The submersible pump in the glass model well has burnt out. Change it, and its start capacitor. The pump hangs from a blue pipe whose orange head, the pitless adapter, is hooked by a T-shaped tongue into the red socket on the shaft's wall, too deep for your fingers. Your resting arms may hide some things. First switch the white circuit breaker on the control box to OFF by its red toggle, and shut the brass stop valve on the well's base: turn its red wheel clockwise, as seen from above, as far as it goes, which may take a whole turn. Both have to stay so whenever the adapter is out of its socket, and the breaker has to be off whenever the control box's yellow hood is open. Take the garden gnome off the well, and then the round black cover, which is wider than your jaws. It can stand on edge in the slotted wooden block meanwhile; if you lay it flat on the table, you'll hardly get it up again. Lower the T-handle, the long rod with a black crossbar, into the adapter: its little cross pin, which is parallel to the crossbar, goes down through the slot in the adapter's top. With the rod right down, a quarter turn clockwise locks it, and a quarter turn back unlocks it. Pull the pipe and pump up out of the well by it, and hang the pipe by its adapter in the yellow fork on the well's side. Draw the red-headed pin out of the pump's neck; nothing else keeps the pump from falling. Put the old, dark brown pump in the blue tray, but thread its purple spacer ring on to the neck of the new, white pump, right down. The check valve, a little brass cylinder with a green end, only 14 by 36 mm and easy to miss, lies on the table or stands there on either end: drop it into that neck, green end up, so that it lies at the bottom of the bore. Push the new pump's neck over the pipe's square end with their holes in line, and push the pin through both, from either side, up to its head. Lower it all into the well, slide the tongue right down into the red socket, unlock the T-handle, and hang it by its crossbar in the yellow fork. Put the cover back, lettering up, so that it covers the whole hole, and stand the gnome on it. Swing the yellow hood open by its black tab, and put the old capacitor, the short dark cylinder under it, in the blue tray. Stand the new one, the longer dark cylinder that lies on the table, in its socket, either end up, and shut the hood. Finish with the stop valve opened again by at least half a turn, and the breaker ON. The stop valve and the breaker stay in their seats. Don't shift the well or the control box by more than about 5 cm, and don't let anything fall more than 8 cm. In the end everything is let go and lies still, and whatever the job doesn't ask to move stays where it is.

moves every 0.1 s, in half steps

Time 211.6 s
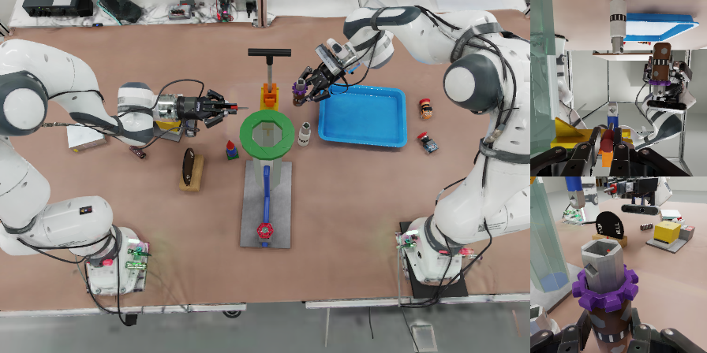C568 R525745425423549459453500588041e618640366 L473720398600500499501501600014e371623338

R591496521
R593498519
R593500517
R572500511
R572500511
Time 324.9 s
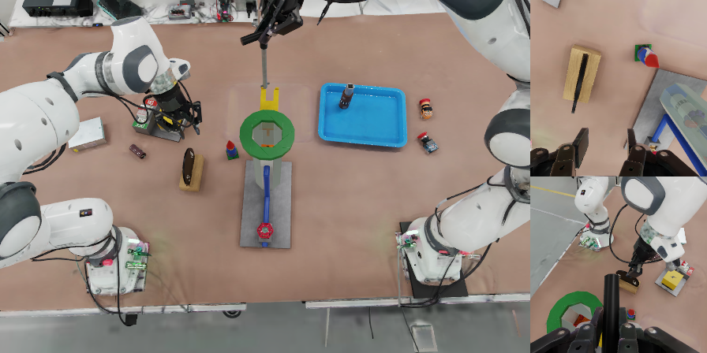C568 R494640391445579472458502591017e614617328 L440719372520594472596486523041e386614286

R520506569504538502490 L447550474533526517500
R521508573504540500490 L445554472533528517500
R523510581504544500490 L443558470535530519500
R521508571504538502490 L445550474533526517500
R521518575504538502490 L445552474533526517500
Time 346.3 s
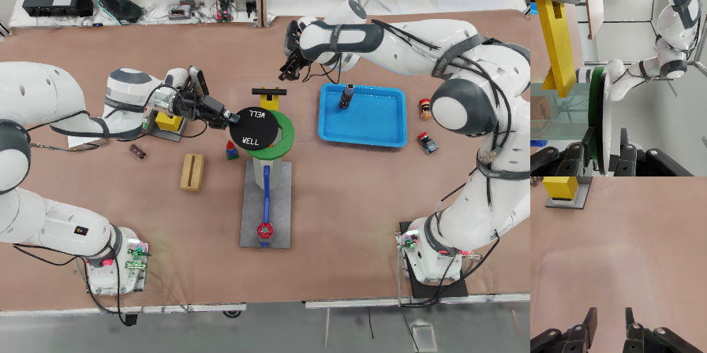C568 R510738444447584507512500599030e603632351 L479690366593499463499400500026e376613310

R504500496 L500510502
R504500496 L500510500
R502500496 L500510500
R502500496 L500508500
R502500496 L500508500
R502502496 L500508500
R502502494 L482508509
R502502494 L461510519
R502502496 L461510517
R504500496 L455514518
R504500496 L459516517
R502500496 L461516515
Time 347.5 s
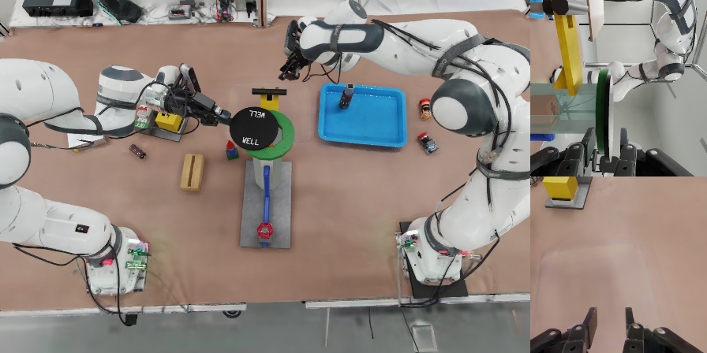C568 R510738444447584507512500599030e603632351 L472690370593499464499400501026e376613312

R502502496 L472514509
R502502494 L488518504
R502502496 L500522498
R502502496 L506526494
R502502496 L506526494
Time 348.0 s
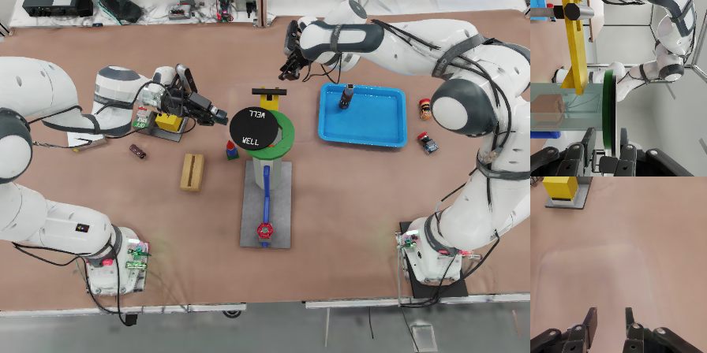C568 R510738444447584507512500599030e603632351 L470692371593498464499400501026e375613313

R502502496 L512522492
R502502496 L518516491
R502502496 L522512489
R502500496 L520508493
L516508497
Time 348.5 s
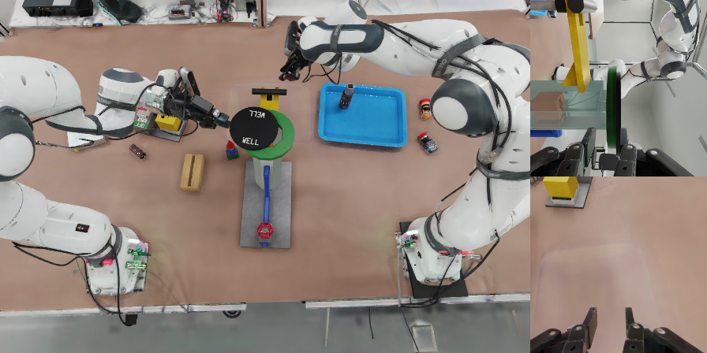C568 R510739444447584507512500599030e603632351 L471694369593498463499400502026e376614315

L514508501
L512510502
L512510500
L512510502
L510508504
L508508504
L508508506
L508508504
L508508504
L508508504
L508508506
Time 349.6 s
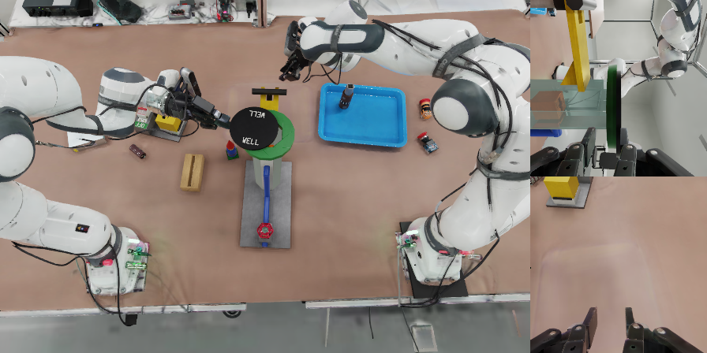C568 R510738444447584506512500599030e603632351 L472694369593499462499400501026e376614315

L508508506
L508506504
L508504504
L506504504
L506504504
L506504504
L506504504
L506504504
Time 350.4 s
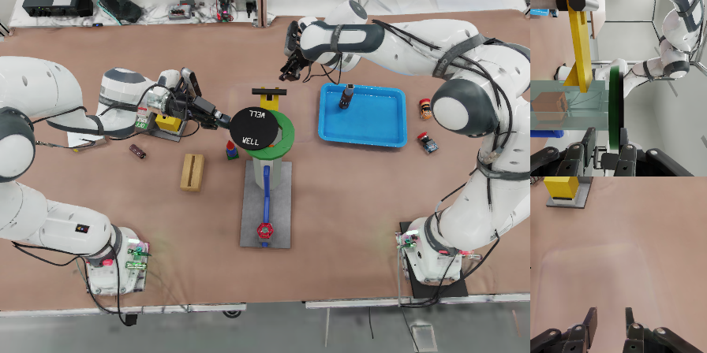C568 R510738444447584506512500599030e603632351 L473695369593499463500400501026e376614315

L506502504
L502502502
hold
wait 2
L504500498
L512500494
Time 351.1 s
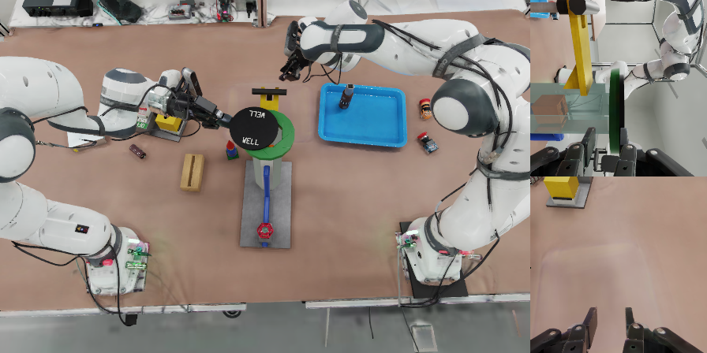C568 R510738444447584506512500599030e603632351 L474695370593499464500400501026e376614315

L518500491
L520500489
L516502489
L516502489
L516500489
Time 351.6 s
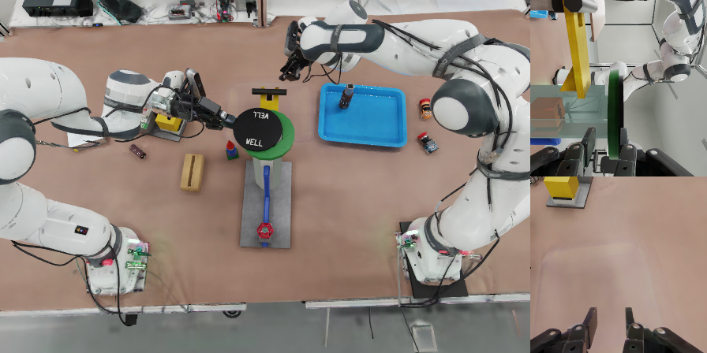C568 R510738444447584506512500599030e603632351 L476694369593499464499400501026e377614314

L514500491
L516500489
L516498489
L514498491
L510500490
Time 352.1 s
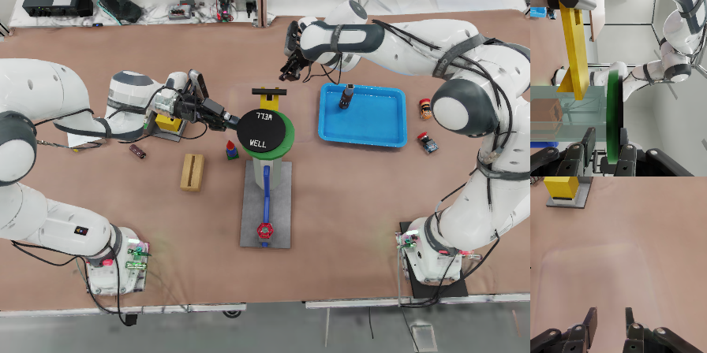C568 R510738444447584506512500599030e603632351 L479694368593499464499400501026e377614314

L506500492
L504500494
L504500494
L504500494
L502498496
L500498496
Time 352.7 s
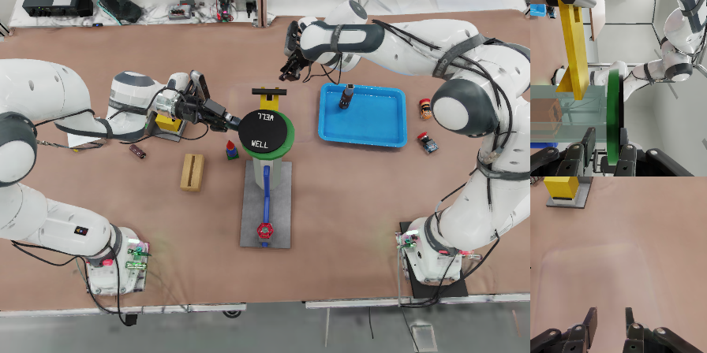C568 R510738444447584506512500599030e603632351 L480694367593499464500400501026e378614314

hold
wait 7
L502498498
L508498496
L514498493
L516498491
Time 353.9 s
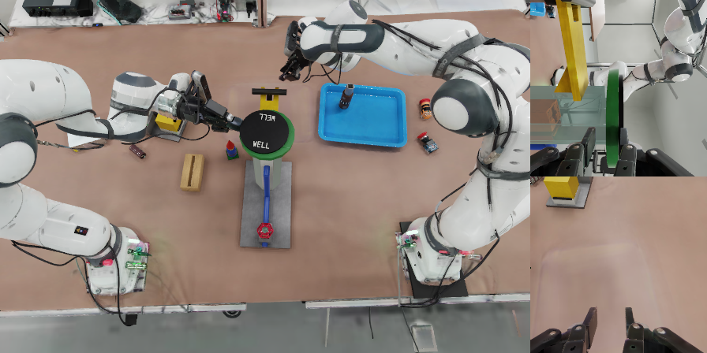C568 R510738444447584506512500599030e603632351 L481694367593499464499400501026e378614314

L518498491
L518498491
L512498492
L508498494
L478494507502502502500
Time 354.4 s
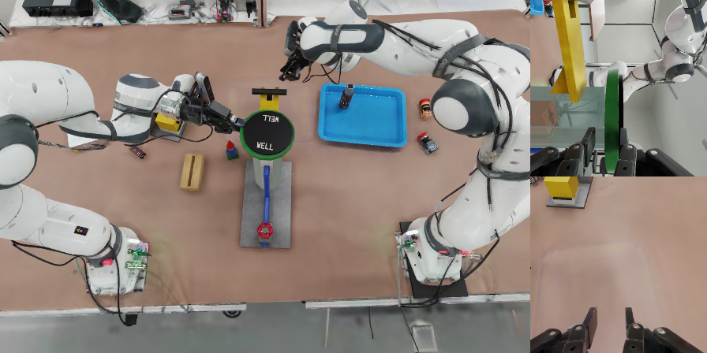C568 R510738444447584506512500599030e603632351 L483694366593499464499400501026e378614314

L449490520504502500500
L437488526
L419486533512508500500
L411484535520512499500
L408482541524516499500
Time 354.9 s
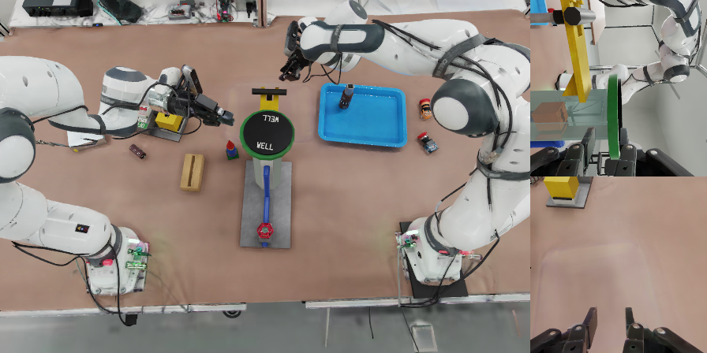C568 R510738444447584506512500599030e603632351 L472694372594501465499400496026e376614315

L431484530520514499500
L437494538528518497500
L436504544538522495500
L438518550546526496500
L442530556548528494500
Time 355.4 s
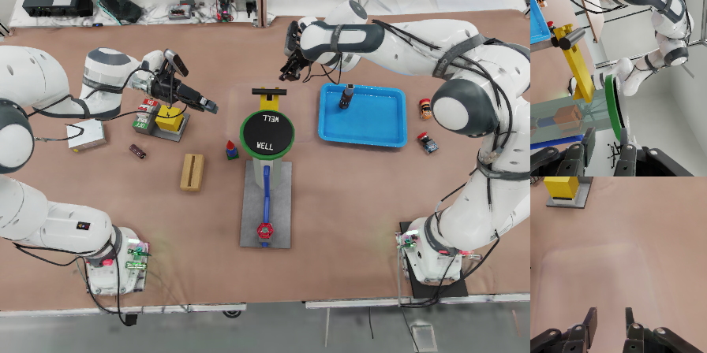C568 R510738444447584506512500599030e603632351 L461692380591508460497404473026e374614317

L450546552548530494500
L458558545546530494500
L465570537546530494500
L467576533548530494500
L469582529548528496500
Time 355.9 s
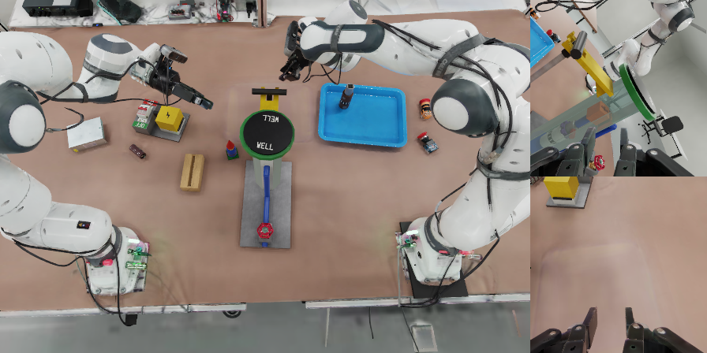C568 R510738444447584506512500599030e603632351 L456701386586518452487418445026e375617327

L469588527550528496500
L473594523550526498500
L477598519550526498500
L481600517550528498500
L484602513552528498500
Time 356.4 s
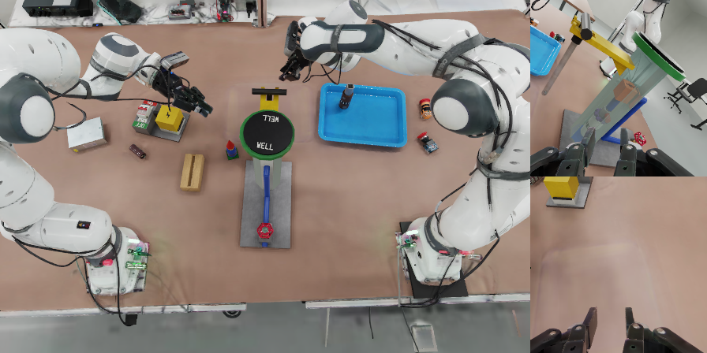C568 R510738444447584506512500599030e603632351 L453715389581531451476441423026e376620333

L485602513552528500500
L485602513550528500500
L484602511550528500500
L484602509550528500500
L482600507548526500500
